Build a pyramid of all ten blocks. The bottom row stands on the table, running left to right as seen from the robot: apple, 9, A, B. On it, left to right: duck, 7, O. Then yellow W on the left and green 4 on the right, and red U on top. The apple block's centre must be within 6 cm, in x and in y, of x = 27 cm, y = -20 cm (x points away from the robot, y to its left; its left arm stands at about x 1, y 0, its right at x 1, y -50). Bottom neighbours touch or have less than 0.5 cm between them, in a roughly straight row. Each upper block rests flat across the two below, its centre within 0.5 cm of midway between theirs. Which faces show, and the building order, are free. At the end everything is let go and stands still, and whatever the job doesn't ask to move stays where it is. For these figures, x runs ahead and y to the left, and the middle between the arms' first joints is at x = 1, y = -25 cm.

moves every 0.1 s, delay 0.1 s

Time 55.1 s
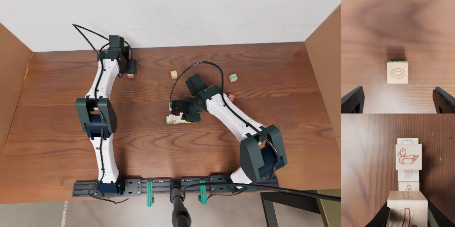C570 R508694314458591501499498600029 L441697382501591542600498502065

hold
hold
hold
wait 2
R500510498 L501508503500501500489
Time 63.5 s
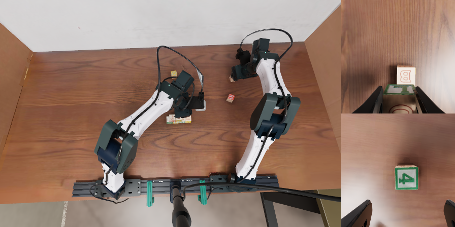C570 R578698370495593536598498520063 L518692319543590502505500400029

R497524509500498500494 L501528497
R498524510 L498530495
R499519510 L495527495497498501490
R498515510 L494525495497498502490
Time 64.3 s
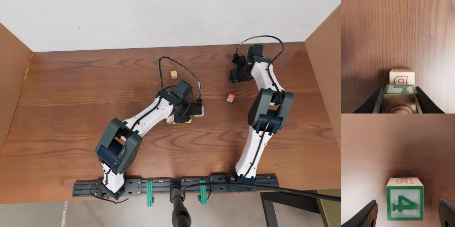C570 R579711373494594534598499520055 L517703316544590503504501400029

R496503508 L498506501
R496501508 L498506500
R495499508 L498505500
R496498507503499499500 L498505500
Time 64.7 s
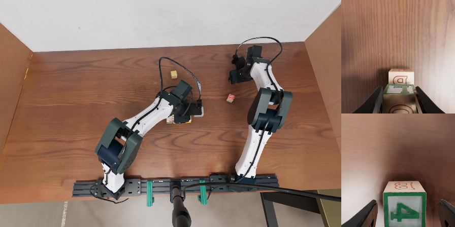C570 R579713373494594533598499520055 L517704316544590503504501400029

R496497508503499499500 L499505501
R496497507 L499505501
R496497506 L499504501
R497497505 L499504501
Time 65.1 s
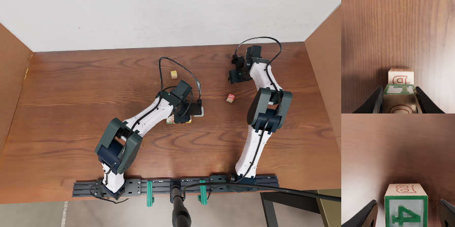C570 R579713374494594534598498520055 L517704316544590503505501400029

R499497504 L499504501
R500498502 L499504500
R501498502 L499504500
R501498502 L499504500
R501498501 L500503500
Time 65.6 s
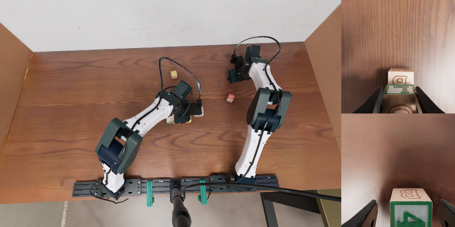C570 R578713374494593535598498521055 L517704316544590503505500400029

R501498501
R501498501
R501498501
R501498501
R500498501
R500498501
R500498501500500500465 L500500500500500500538
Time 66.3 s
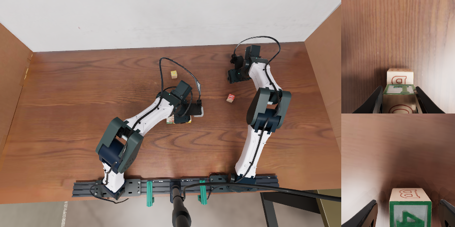C570 R578713374495593535598498521055 L517705316543590502505500400029

R500498501500500500465 L500499500500500500538
R500498501500500500484 L500499500500500500521
R500500500500500500492
R500500500500500500492
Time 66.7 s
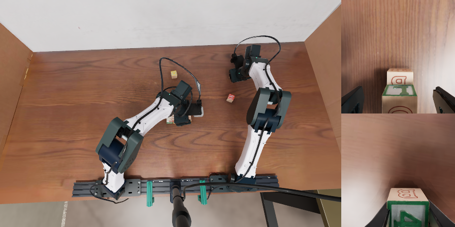C570 R578713375495593536598497521029 L517705316543590502505500400065

R500500500500500500492
R500496502 L503495505
R500491504 L506490510
R500480504 L509477512
R500473503 L510465512
R494465497499496500490 L500457509503497498500
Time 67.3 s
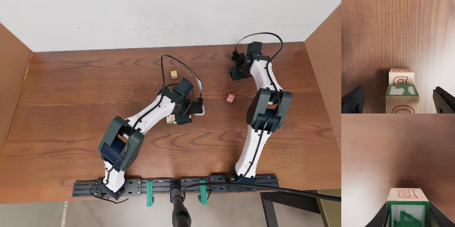C570 R578708376495593536598498521029 L518702317541591500505497400065

R488460492500493500490 L490455506503495498500
R472456479501484500490 L466465501502489499500
R459445471503476500490 L450467503505484498500
R445442460505468500490 L431476499505479499500
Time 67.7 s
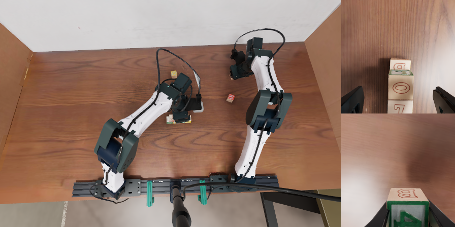C570 R574701371493595529596499528029 L512695317540591500511495401065

R438449454506464501490 L421487495503477502500
R435470448504461502490 L417494492501476503500
R435486445502460502490 L417496492501476503500
R436494444501460502490 L417497492502477503500
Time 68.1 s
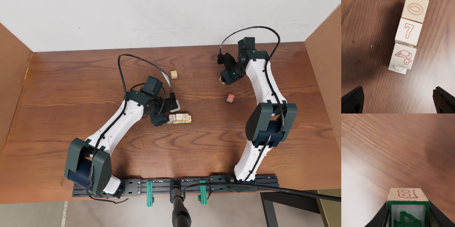C570 R556689356483595527581498559029 L487691314538592510536495407065

R437494446503460503490 L417498492502477504500
R437491447504461503490 L417499490502478504500
R438490447504461504490 L417500488502479505500
R438491447504461504490 L428500488502484505500
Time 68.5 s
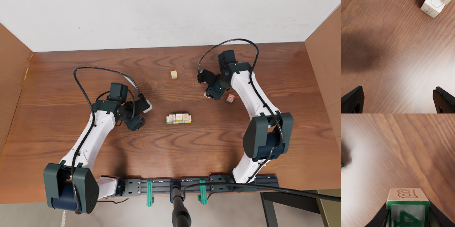C570 R536689338474595516551500586029 L459692312531593520562496422065

R438493445503461504490 L440499489502488505500
R447494450502466504490 L460499491502493504500
R456494456502471504490 L473499492502497503500
R473494468501480503490 L486498494501500503500
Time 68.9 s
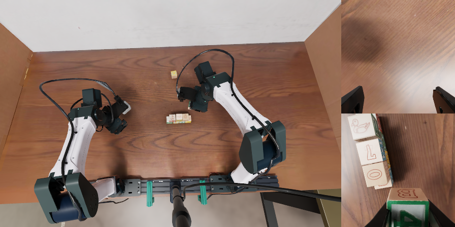C570 R517689323468595506514498599029 L440692310525594524575497434065

R483494476500486503490 L493498494
R492494483500492503490 L497498496502502502500
R497494487500495503490 L497498496502501502500
R499494488500497503490 L497498496
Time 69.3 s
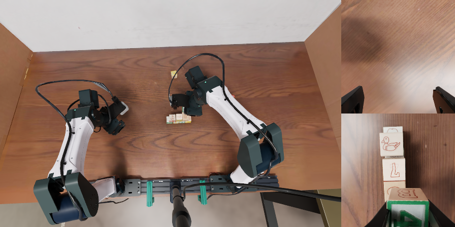C570 R511689319467594503501497600029 L438692309525594524575497434065

R500494489499498503490 L497498496
R500494488499498503490 L497498498
R499493489499498503490 L498499498
R499494492500498503490
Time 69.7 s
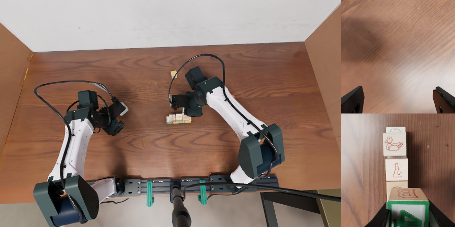C570 R511689318466594502500498600029 L438691308524594525575499433065

R499497495
R500500497
hold
hold
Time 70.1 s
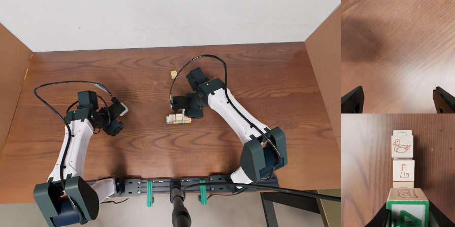C570 R511687316464593501498498600029 L438692308523594525575500433065

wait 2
R500509499
R499517497500500499490
R497522499
R495521501
